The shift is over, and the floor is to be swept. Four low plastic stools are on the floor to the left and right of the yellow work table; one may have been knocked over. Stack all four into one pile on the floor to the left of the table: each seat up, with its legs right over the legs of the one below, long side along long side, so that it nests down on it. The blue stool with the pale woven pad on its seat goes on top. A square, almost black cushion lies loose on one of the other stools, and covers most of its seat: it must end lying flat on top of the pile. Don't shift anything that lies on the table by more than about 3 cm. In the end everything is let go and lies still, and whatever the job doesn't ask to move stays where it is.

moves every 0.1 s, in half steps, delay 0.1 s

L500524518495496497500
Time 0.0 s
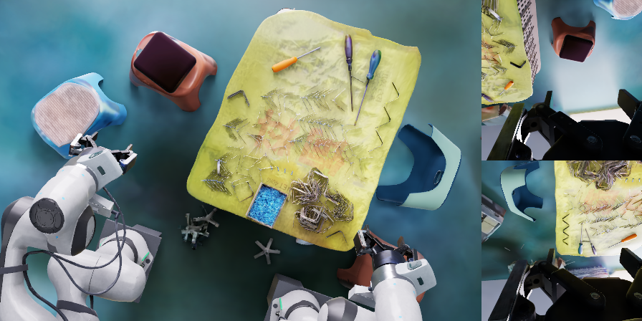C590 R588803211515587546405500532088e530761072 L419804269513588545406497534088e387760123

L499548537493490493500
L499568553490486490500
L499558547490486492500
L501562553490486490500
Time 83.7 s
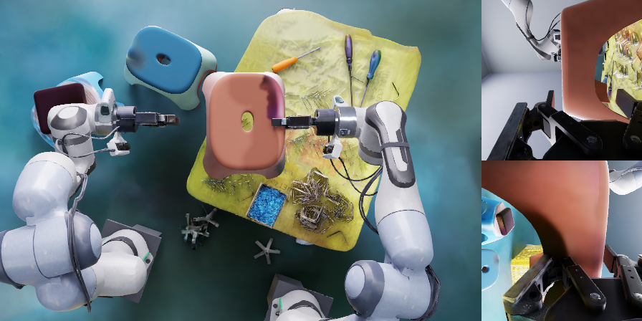C590 R519833281400500499500400500046e582765184 L459834283600501500499600502084e401740210

L574480483
L573482485
L573486485
L573488485
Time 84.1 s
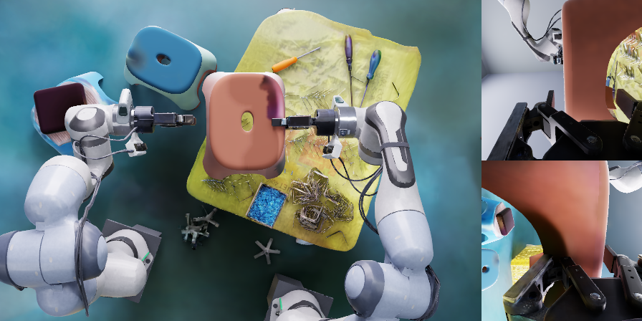C590 R519833281400500499500400500046e582765184 L471833283600501500499600502084e404739207

L565488487
L558488486
L551488488
L545488489
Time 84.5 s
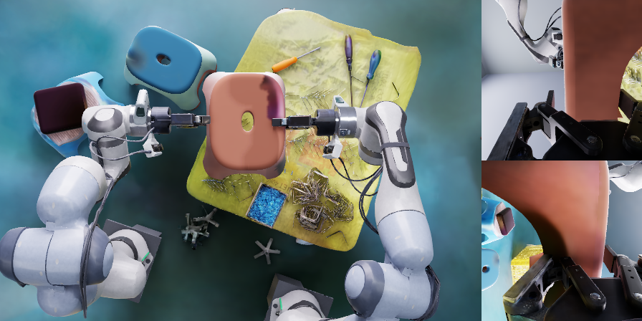C590 R519833281400500499500400500046e582765184 L482833282600501500499600502084e407739207

L537488490
L531488492
L521488494
L515488495
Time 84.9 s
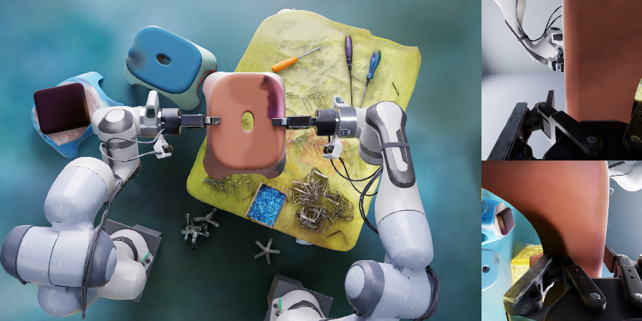C590 R519833281400500499500400500046e582765184 L488833282600501500499600502084e408739207

L507488496
L504488497
L502488498498498502460
L502488498498498502460
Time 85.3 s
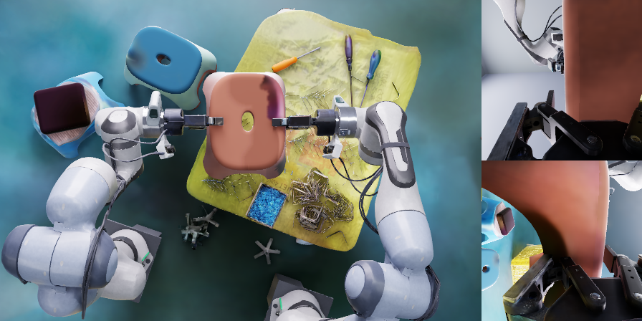C590 R519833281400500499500400500046e582765184 L490833282600502500498600502084e409739207

L501488496498498500460
L501488496498500500460
R498498498 L498496492498500502460
R495498497 L498502492498500500460
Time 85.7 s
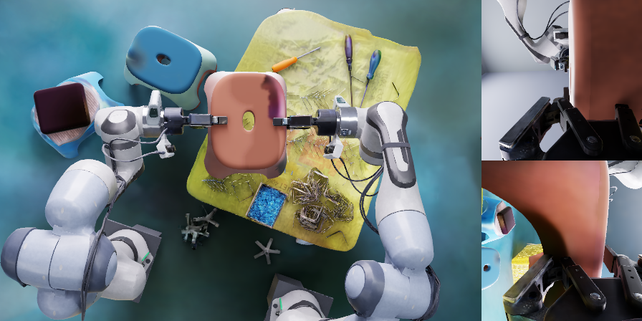C590 R520833281400500500500400500047e582765184 L490831282600502501498600501046e409739205

R495498497 L498504492498500500460
R496498499 L498504492498500500460
R496498499 L501504494
R496498501 L501504494
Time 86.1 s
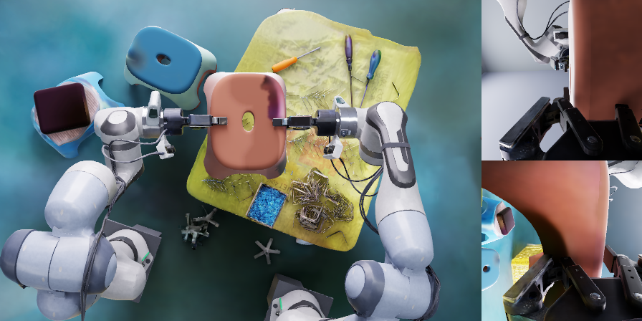C590 R520833281400500500500400501046e582765184 L490831282600502502498600501046e409738205

R498498500 L501504496
L501504496
R498498500502498500540 L501504496
R498498500502498500540 L504504497
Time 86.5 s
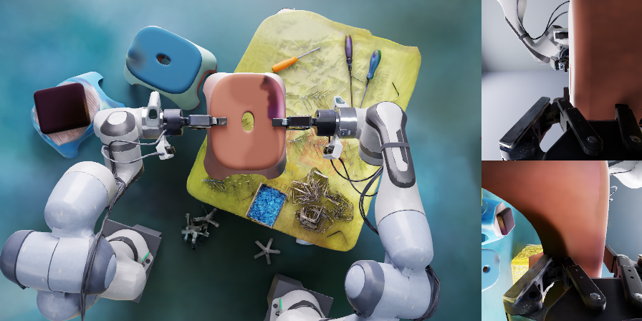C590 R519833281400500500500400501046e582765184 L490831282600502502498600501046e409738204

R498498500502498500540 L504504497
R500500502500500498533
R507506503499500496521 L499492506
R511510502497502496509 L496488511
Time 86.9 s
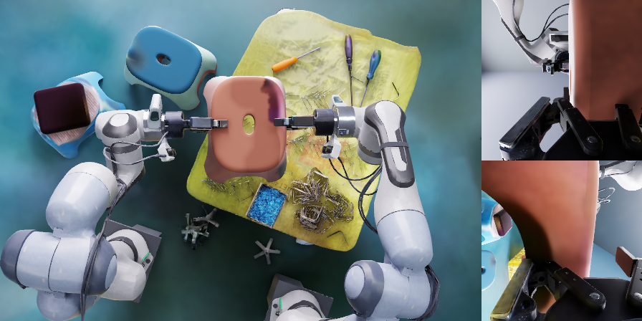C590 R518831281400499498501400499084e582765184 L490833280600504501496600499046e409738204

R510514500 L495484513
R510516498 L495484513
R508514498 L495486513
R504512497 L496486511
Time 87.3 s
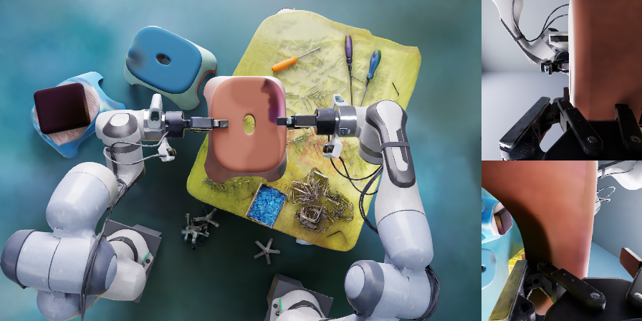C590 R519832281400499499501400499088e582765184 L490833280600504501496600499046e409738204

R500510498 L497490505
R497508496 L498494500
R495508497
R516508497
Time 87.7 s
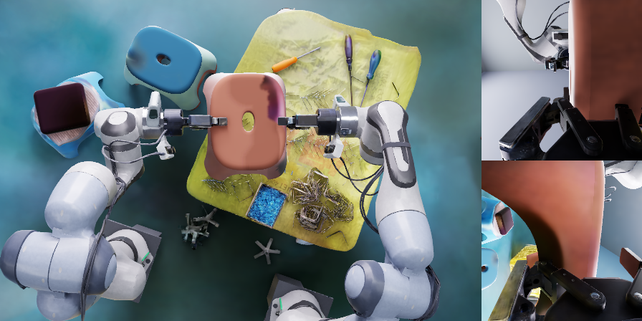C590 R520832281400499499501400500088e582765184 L490831281600502502498600500046e409738204

R536506499 L502504498
R564504501 L502504498
R582498502 L502504498
R588490502 L493476507500498500490
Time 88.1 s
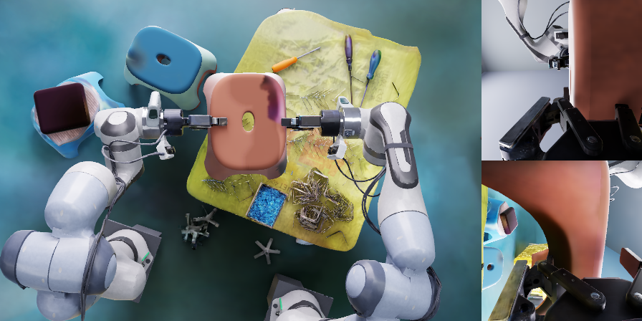C590 R525834281400502500498400501088e584765183 L490831281600502502498600500046e408738204

R586488503 L485448515500492500490
R581490506501496506500 L479422525500488500490
R583494507501496506500 L468404533500482500490
R591498508502494508500 L461398539498476502490
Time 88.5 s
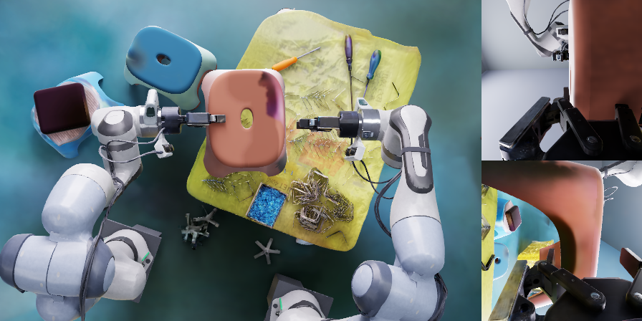C590 R537833281400503501497400501088e587767182 L488825284600501504499600501046e407737200

R600498508502494508500 L457402541498472502490
R575498507502494508500 L448414543496468501490
R549500508502496508500 L442426545496464501490
R522500506504496507500 L434438546496462499490
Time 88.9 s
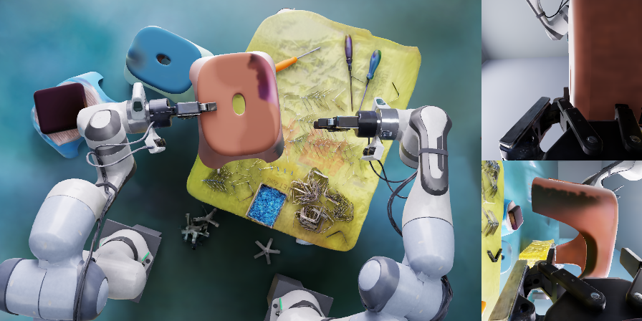C590 R549833281400503501497400501088e591770182 L481812292599502516498600502046e405735190

R507498505503494505500 L426452550496458499490
R502496502503494505500 L423462552496458499490
R503496504503494505500 L423470551496458499490
R503498504503496504500 L421476553495458497490
